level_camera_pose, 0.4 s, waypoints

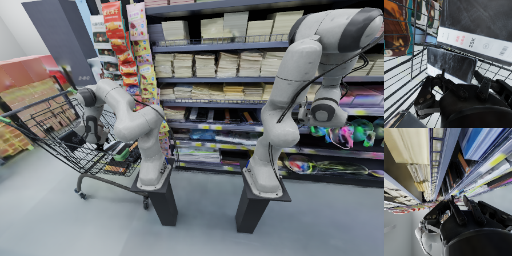R 506 524 804, -64 35 68, 24 94 -26, 35. L -812 836 909, 11 95 28, 0 28 -96, 88. Camera 689, -3 58 81, 100 6 0
R627631451436535568524594474035 L297709477511595528500528404088

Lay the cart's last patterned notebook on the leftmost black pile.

R627631451436535568524594475035 L303700482510595530500531405088
